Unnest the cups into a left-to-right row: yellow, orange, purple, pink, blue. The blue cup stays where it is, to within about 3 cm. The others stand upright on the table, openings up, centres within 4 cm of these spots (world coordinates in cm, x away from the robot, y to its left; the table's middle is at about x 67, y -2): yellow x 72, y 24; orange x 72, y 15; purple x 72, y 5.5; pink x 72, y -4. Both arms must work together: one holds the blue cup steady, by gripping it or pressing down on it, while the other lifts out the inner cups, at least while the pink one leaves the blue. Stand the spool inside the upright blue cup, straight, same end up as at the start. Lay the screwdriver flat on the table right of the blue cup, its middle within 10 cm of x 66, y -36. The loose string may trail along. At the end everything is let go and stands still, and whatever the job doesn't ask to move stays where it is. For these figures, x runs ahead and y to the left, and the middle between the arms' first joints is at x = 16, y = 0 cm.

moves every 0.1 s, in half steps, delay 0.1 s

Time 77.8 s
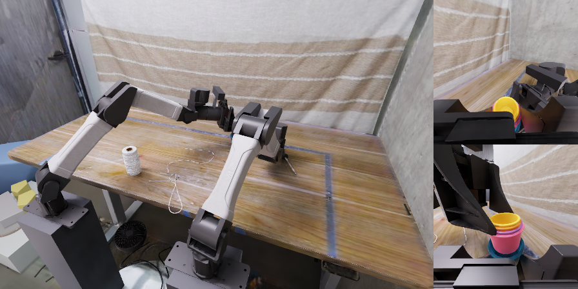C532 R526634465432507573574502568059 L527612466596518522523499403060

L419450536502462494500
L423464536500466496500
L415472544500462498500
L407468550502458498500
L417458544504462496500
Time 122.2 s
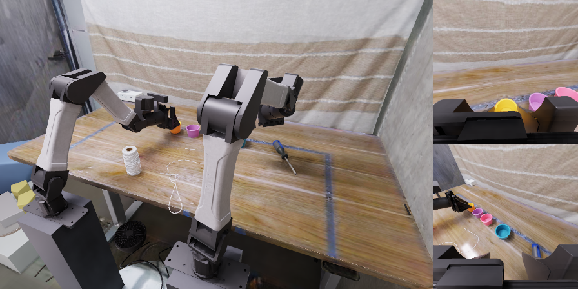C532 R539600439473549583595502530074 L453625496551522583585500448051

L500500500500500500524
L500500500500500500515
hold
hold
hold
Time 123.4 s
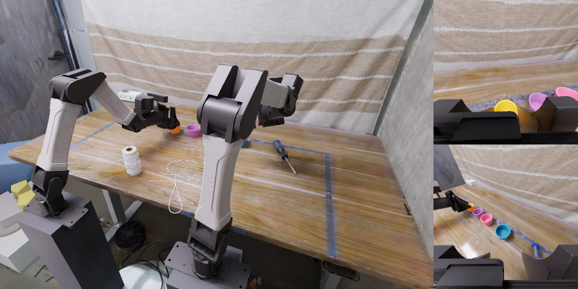C532 R539600439473549583595502530074 L453625496551522583585500448056

L500500500500500500495
L500500500500500500490
L500500500500500500495
L500500500500500500490
L500500500500500500490
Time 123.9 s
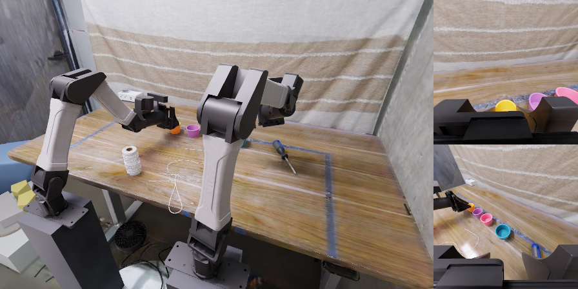C532 R539600439473549583595502530074 L453625496551522583585500448046

L500500500500500500495
L500500500500500500490
L500500500500500500495
L500500500500500500495
L500500500500500500495
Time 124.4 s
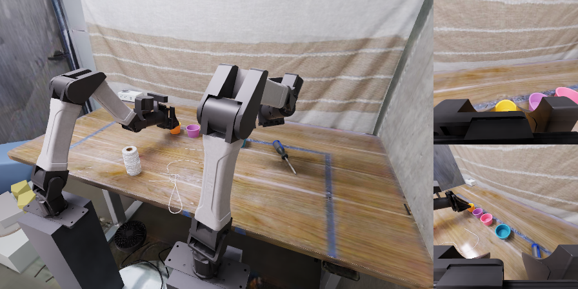C532 R539600439473549583595502530074 L453625496551522583585500448046

L500500500500500500505
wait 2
L500482500504500498500
L502466500506500496500
L500438498508500494500
L500410498512500492500
L498382494516500490500
L496372492516500490500
L468406505512492494500
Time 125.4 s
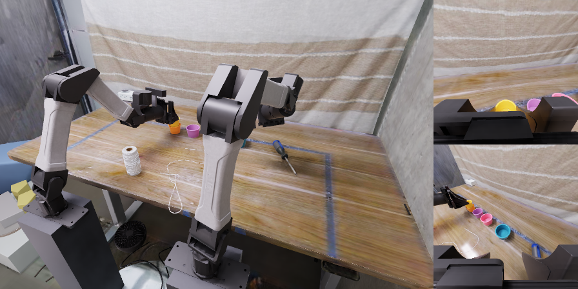C532 R539600439473549583595502530074 L452615496552518584585500448046

L442442523506486496500
L425484536500482498500
L419508540498478500500
L435510531498482500500
L447530525496486502500
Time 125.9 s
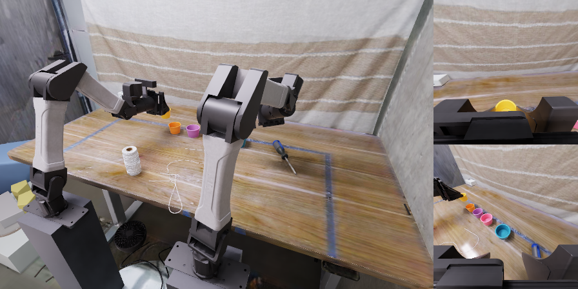C532 R539600439473549583595502530074 L441609501544516588590500455046

L455548525494488502500
L466548519494490502500
L478558514492494502500
L488552510496496502500
L490552510
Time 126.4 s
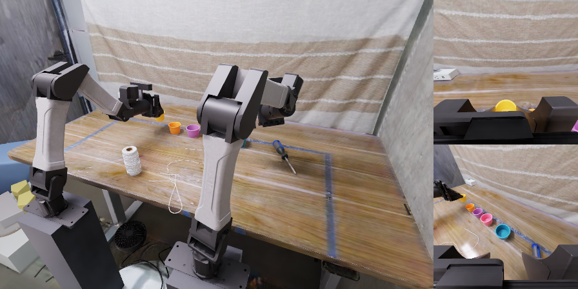C532 R539600439473549583595502530074 L433614505539518590592500461046

L492542506
L494538502494498502500
L496534500
L496534500
L496538500
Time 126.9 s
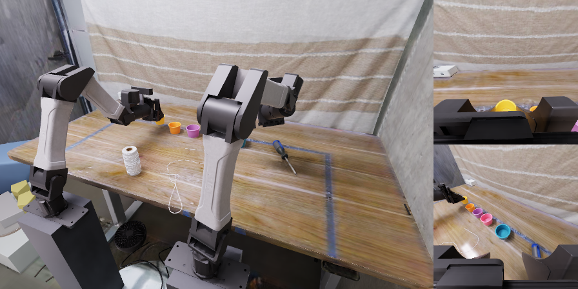C532 R539600439473549583595502530074 L433620506538520590592500461046

L496538500
L496540498
L496540496494498502500
L496534496494498502500
L494528496
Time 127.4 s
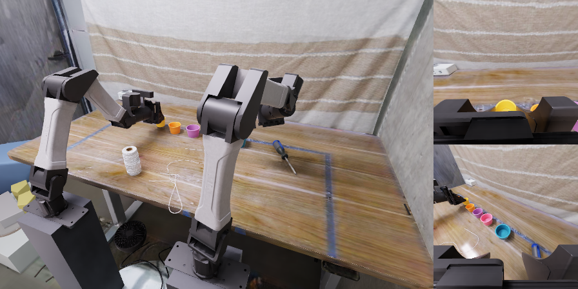C532 R539600439473549583595502530074 L433623507538520590592500461046

L496524496
L496524496
L496522496
L496522496
L496522496
L496522496
L496522496
L496520496
L496516496
L496510496
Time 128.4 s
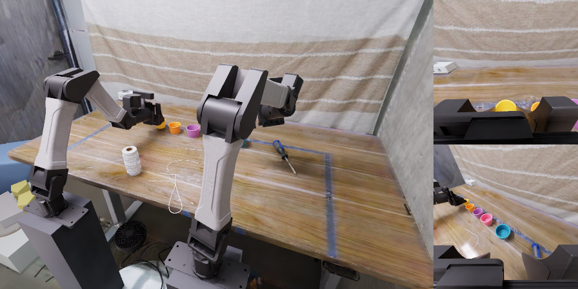C532 R539600439473549583595502530074 L433625507538521590592500461046

L498506498
L498504498
L498504498
L498504498
L498504498
L498504498
L498504498
hold
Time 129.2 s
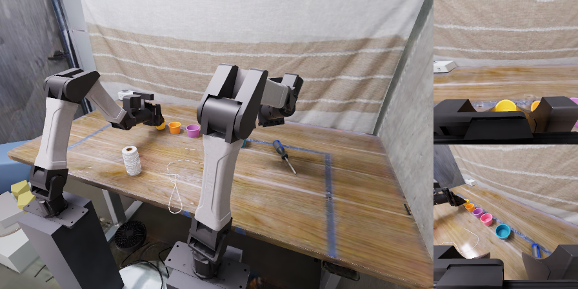C532 R539600439473549583595502530074 L433626506538522590592500461046

hold
hold
hold
L500500500500500500529
L500500500500500500529
L500500500500500500519
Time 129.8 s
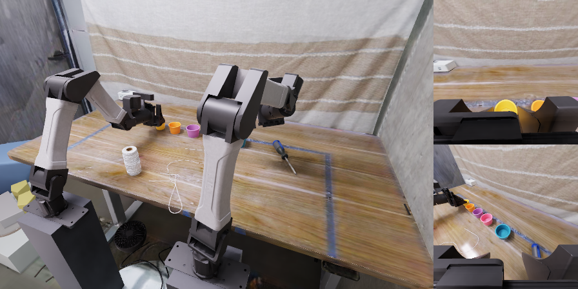C532 R539600439473549583595502530074 L432626506537522590592500462066

hold
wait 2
R472500491498498500500 L498484496502500498500
R444500479496496498500 L496468492504500498500
R446496479496496498500 L496466492
R442480477500496496500 L496442492508500498500
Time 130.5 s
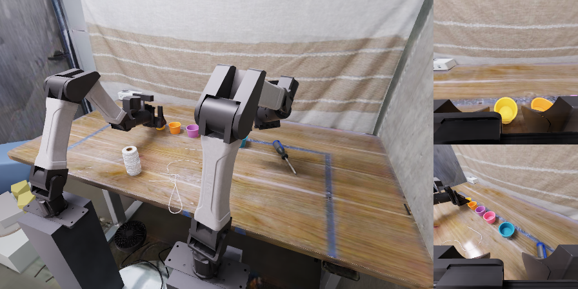C532 R533603437470551581595504532074 L432628505537523590592500462074

R439474473500496494500 L496420492512500496500
R425480468498496494500 L496402492516500494500
R439484475498496494500 L498410496514500494500
R441488473496498496500 L492420492512500496500
R439492469496500496500 L486426486508500498500
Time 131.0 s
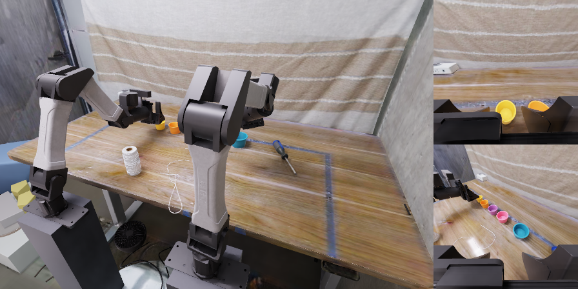C532 R519601433467553578592502538074 L431621503537520591592500462074

R425492466494498496500 L482424482508500498500
R441488473 L486424488510500496500
R445488473498500496500 L480422486502498500500
R441492469496500496500 L470426479492496502500
R427492466494498496500 L463412477490494504500
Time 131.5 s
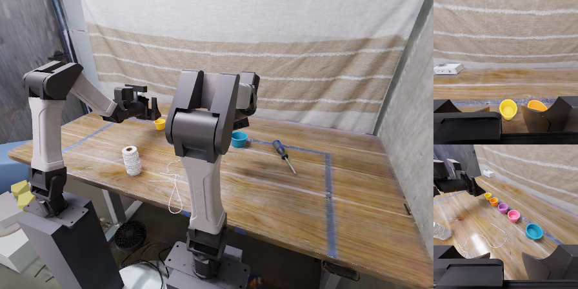C532 R505601428465557574591501542074 L427616499536525590593499463074

R443490473 L472402491500494500500
R447492475498500496500 L472390495502494498500
R441496471496502496500 L466384493500494500500
R427496466494500496500 L458374487498492500500
R447494471 L470374499508494498500
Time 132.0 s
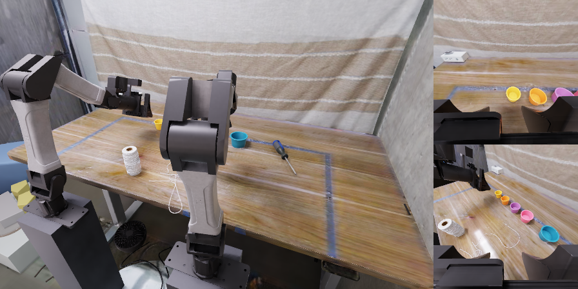C532 R490600423462560570588500548074 L419612492529544585595499468074

R451492473496502496500 L470374499508494498500
R445496471494502496500 L464384489500494500500
R431496467494500496500 L456386483496492502500
R447494475 L468384493506494500500
R451494475496504498500 L486396504516498496500
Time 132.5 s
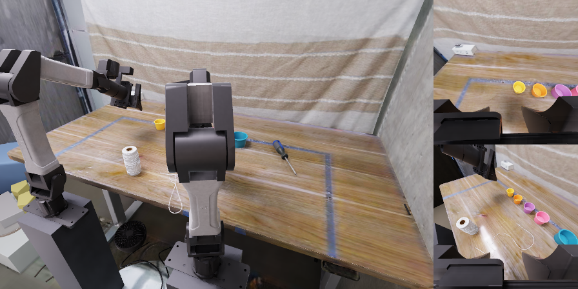C532 R475600417459564566585500553074 L410602488523555580596499473074

R447496473496502496500 L498418506516500496500
R431494467496500496500 L500438504514502498500
R449490477 L500440504512502498500
R452486479498504498500 L500440504514502498500
R446484479498504498500 L500440506514502498500
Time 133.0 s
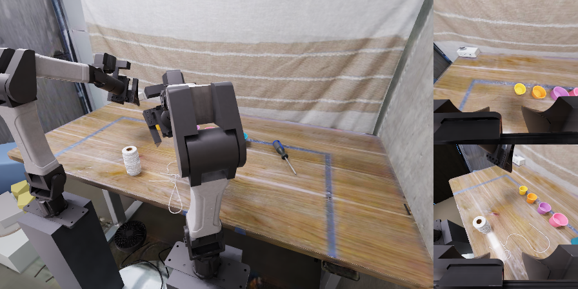C532 R461601411458568560582500557074 L409598488522554581597499474074

R432480477500502498500 L500440506514502498500
R446474491502502500500 L500440506514502498500
R444478501500504500500 L500440506514502498500
R436486505498502500500 L500440506514502498500
R426492504498500500500 L500446504512500498500
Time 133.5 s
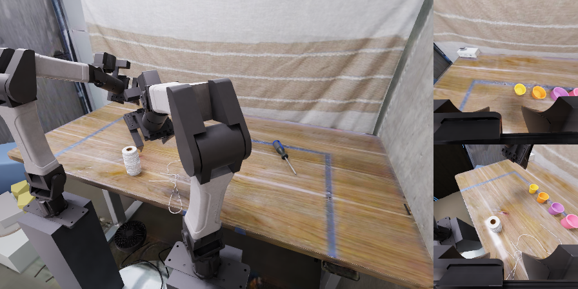C532 R448602406458571556580500560074 L409596488522553582597499474074

R450490505 L502458502510500498500
R464494521 L502480500
R471496533504506502500
R467500537506504502500
R469498533506504504500
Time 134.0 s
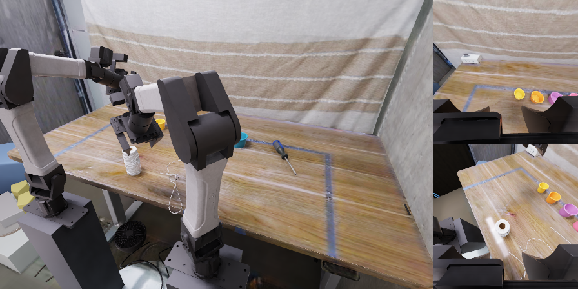C532 R439605406458574553579500562074 L409590489523549584597499474074

R473494529506504504500
R475490527506504504500
R477488527506504504500
R477486527506502504500
R479486526506502506500
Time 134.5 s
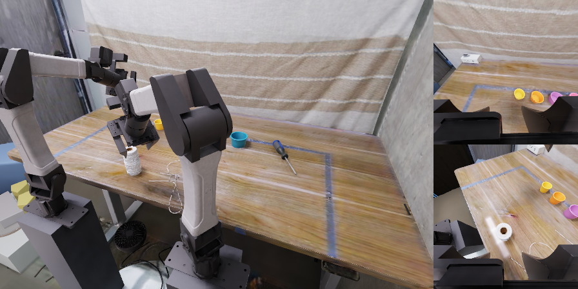C532 R435609408459574553579500561074 L409590489523549584597499474074

R477486525506502506500
R480484520506502504500
R484482518504502504500
R486478518506502504500
R488478518506502506500
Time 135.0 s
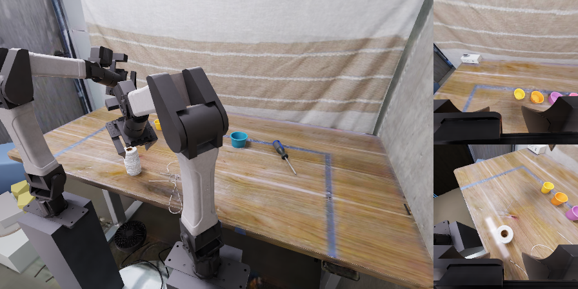C532 R434610409459574553579500561074 L409590489523549584597499474074

R488480516506502504500
R488480516506502504500
R490480516504502504500
R490480516504502504500
R490480516506502504500
R490482514504502504500
R490482514504502504500
R490482514504502504500
R490482514504502504500
R490482514504502504500
R490482514504502504500
R492484512504502504500
R496490508
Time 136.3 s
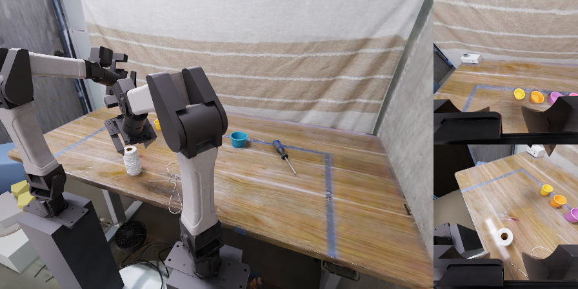C532 R433608411458573554579500561074 L409590488523549584597499474074

R498496506
R498496504
R498496504
R498496504
R498496504
R498496504
R498498504
R498498504
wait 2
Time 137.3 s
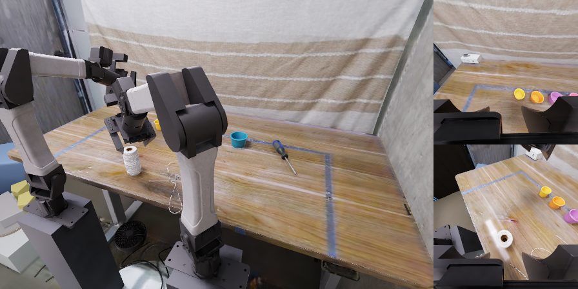C532 R432607411458572555580500560074 L409590488523549584597499474074

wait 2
R492512508
R484526516
R478540520
R478546518
R480540514
R488524508
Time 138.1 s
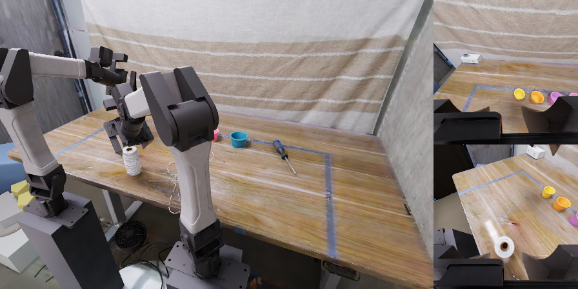C532 R428613416458571556580500560074 L409590488523549584597499474074

R490518506
R490514508
R488516508500498500500
R490520506
R490518504
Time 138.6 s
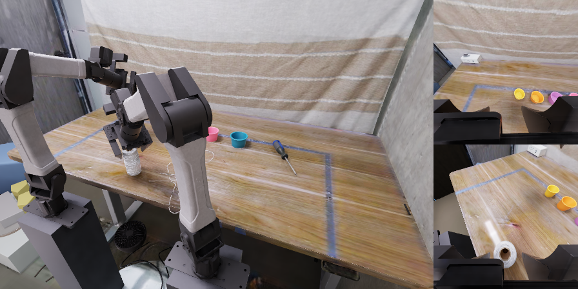C532 R426617418458572556580500560074 L409590488523549584597499474074

R490516504
R490514504
R492510504
R494506500
R496504500
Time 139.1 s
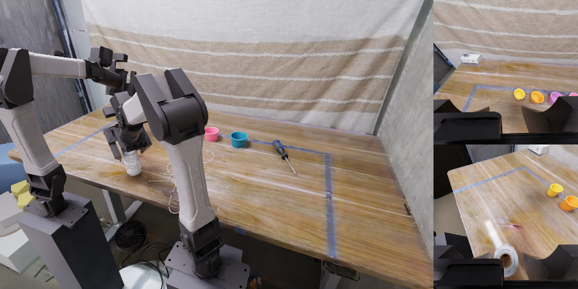C532 R425620419458572555580500560074 L409590488523549584597499474074

hold
hold
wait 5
R500500498500498500492
R500500498500498500492
R500500498500498500483
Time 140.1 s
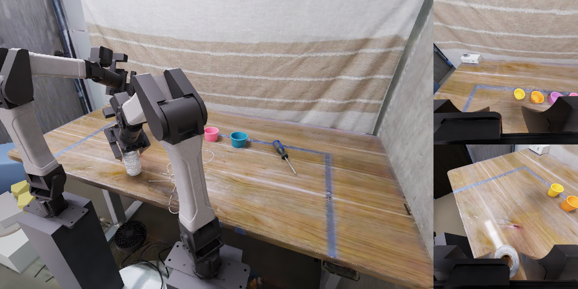C532 R424620419458572555579500561065 L409590488523549584597499474074

R500500498500500500483
R500500500500500500483
R502500500500500500483
R502500498500498500492
R502500500500500500483
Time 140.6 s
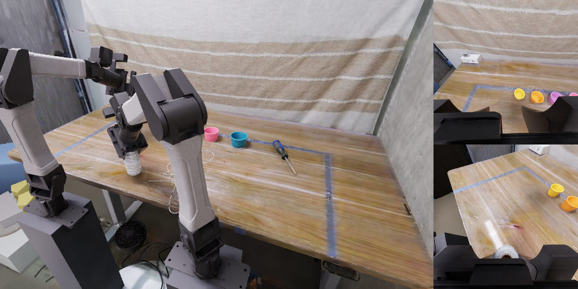C532 R424620419458572555579500561046 L409590488523549584597499474074

R502500500500500500492
R502500500500500500492
R500482502502500502492
R498464504506500504490
R496434508508500506490
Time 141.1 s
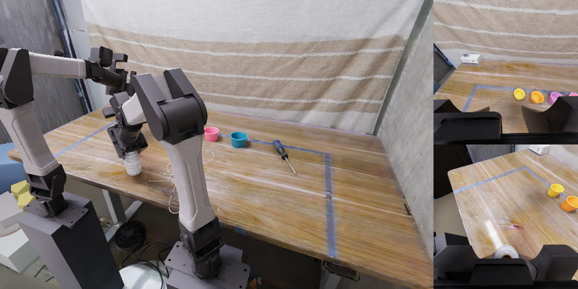C532 R424620420458572555579500561046 L409590488523549584597499474074

R494410508510500508490
R496386506512500510490
R500370502512500510490
R508360500512500508490
R514358502512500508490
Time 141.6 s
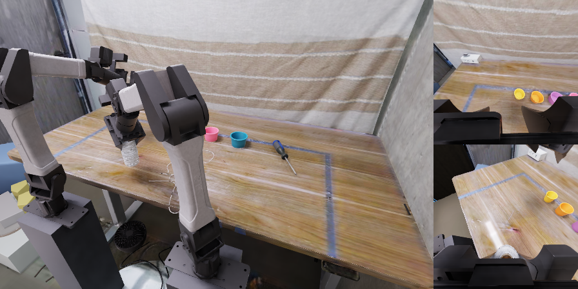C532 R424609420458572555579500561046 L409590488523549584597499474074

R536376511510500508490
R558396521510500508490
R581426532508512506490
R591446534508524504490
R564458519506520504490
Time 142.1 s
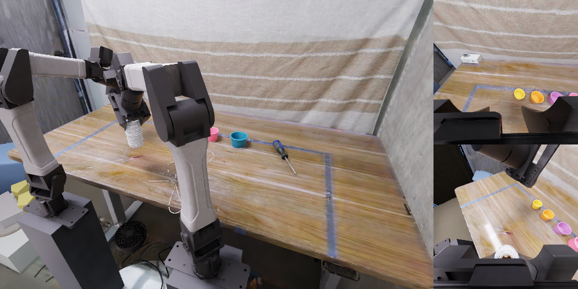C532 R431594425459570559582500557046 L409590488523549584597499474074

R566462517506520504490
R576464522506520504490
R595464530506524504490
R574464518506518504490
R570466517506516504490
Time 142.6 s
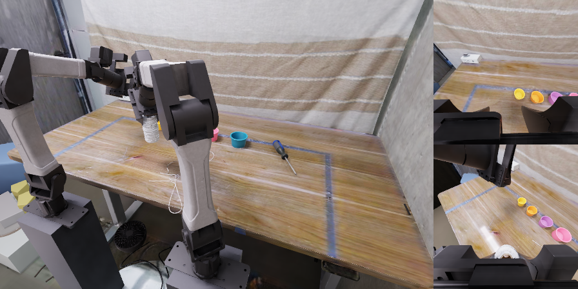C532 R444593432467570563589500546046 L409590488523549584597499474074

R574466518506516502490
R587466524506520502490
R570464517506516502490
R566464519506514502490
R570468521506514502490
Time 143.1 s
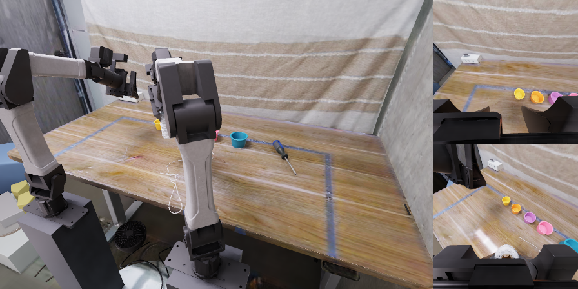C532 R458592437475570567594500534046 L409590488523549584597499474074

R585472530506518502490
R566480521504514500490
R562486523502512500490
R567494527500514500490
R583498532498516500490
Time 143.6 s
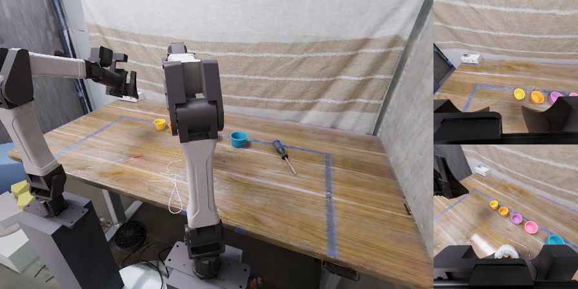C532 R470589443482568571597500524046 L409590488523549584597499474074

R568498521498514500490
R564496521500512500490
R567492525500514500490
R579492532500516500490
R566496523500514500490
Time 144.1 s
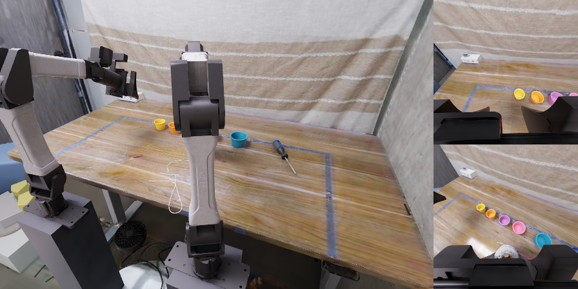C532 R484589449491568572599501512046 L409590488523549584597499474074

R566498521498514500490
R568496523498514500490
R583494532500518500490
R566496521500514500490
R566496519498514500490
